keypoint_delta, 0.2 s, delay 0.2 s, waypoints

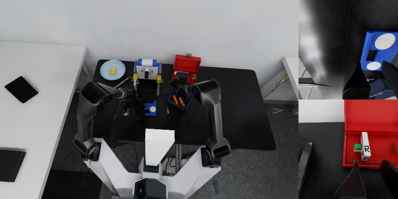R 222 935 638, 10 60 79, 99 0 -13, 40. L -19 928 406, 31 95 5, 3 -6 100, 44. Camera 988, 2 89 46, 100 -2 0

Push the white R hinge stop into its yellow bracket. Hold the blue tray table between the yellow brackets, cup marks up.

R500499500500497504509497501 L501500500500499505500500496
